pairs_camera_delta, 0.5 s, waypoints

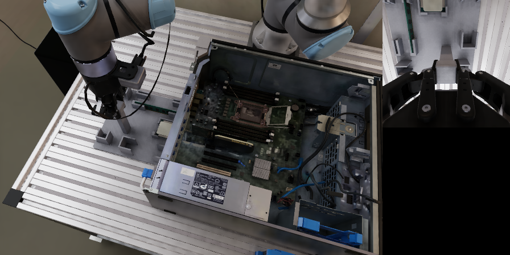R -180 -45 690, 0 46 89, -27 85 -44, 28. Camera 715, 0 -45 -89

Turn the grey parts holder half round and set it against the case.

position x=+0 y=-32 z=-64 rotation rx=+0.0 ry=+0.3 rz=-0.2 grip=+59
